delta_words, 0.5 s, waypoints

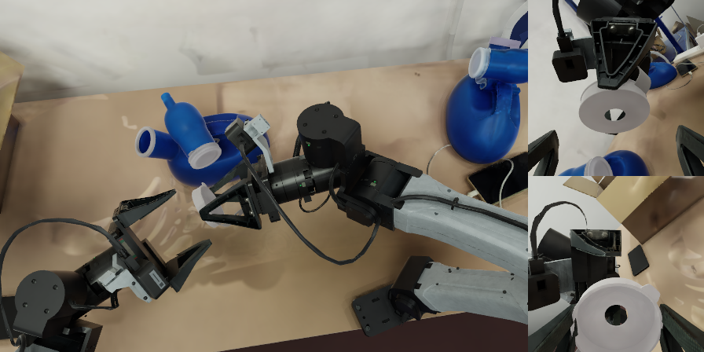R -57 536 206, -95 22 -22, 0 70 71, 62. L -96 549 181, 82 -15 55, 52 61 -60, 88. Camera 803, 2 91 42, 100 -3 0

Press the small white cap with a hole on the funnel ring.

R right 0 close 41 L right 17 up 9 away 10 tipaway 0 open 1
